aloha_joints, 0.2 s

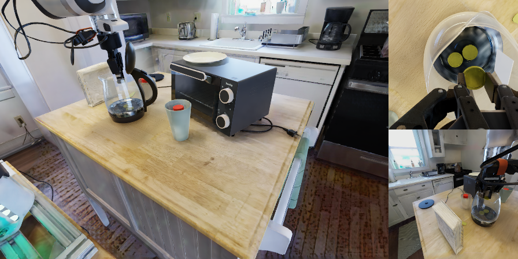R joints -71 5 82 -134 -10 135 67, 496 87 163, 1 -2 -100, 75 66 0, 30. Camera 33 -565 399, 69 47 -55, 54 -84 -4
[-1.245, 0.082, 1.432, -2.344, -0.170, 2.352, 1.164, 0.34]

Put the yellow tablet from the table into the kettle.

[-1.179, 0.151, 1.370, -2.358, -0.231, 2.367, 1.214, 0.00]
